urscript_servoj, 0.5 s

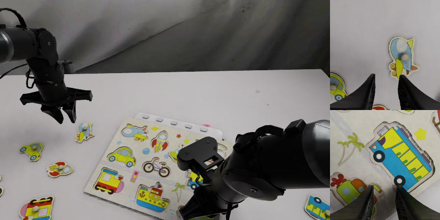R joints 44 93 -36 -22 22 34, 225 -114 28, 27 11 -96, 49 -87 4, 26. L joints -2 125 -97 0 66 -12, 430 237 70, 3 0 -100, 6 -100 0, 27. Camera 6 -37 477, 74 3 -67, 1 -100 -3
servoj([0.7641, 1.6310, -0.6248, -0.3899, 0.3798, 0.5997]) # right
rq_move(189) # right
servoj([-0.0297, 2.1894, -1.6892, -0.0002, 1.1500, -0.2143]) # left
rq_move(187) # left

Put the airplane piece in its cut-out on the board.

servoj([0.7607, 1.6414, -0.6277, -0.3852, 0.3704, 0.5996]) # right
rq_move(188) # right
servoj([-0.0785, 2.2851, -1.7975, 0.0020, 1.1679, -0.0112]) # left
rq_move(189) # left
